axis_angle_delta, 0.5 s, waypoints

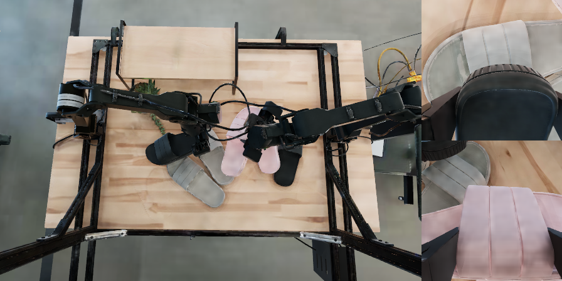R -25 -107 163, 22 47 -86, 90 -43 0, 65. L -37 51 101, -21 -23 -95, -91 -30 27, 67. Camera -204 16 978, 18 0 -98, 1 -100 1

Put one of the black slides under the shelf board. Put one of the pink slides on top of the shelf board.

right position: 12.3 1.7 9.3; rotation: 0.07 -0.24 0.97 27.4; gripper: 2.4
left position: -0.1 -0.2 0.2; rotation: 0.00 -0.48 -0.88 2.4; gripper: 2.7
